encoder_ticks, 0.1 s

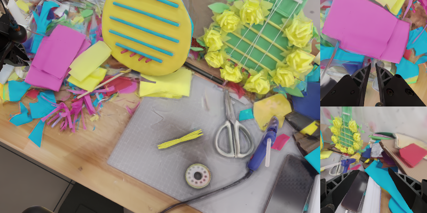R joints -119 -78 124 -134 -5 48 51, 358 -303 163, 77 21 -60, 28 -96 2, 82. L joints 159 25 -100 -75 -53 -5 -36, 339 475 10, 11 -19 -97, -91 -42 -2, 16. Camera 114 -21 811, 31 16 -94, 45 -89 0
689,1159,3461,529,1993,2596,2630,82,3860,2334,908,1197,1448,1987,1636,16

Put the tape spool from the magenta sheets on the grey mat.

689,1159,3461,529,1993,2596,2630,82,3860,2377,922,1197,1511,1963,1628,0
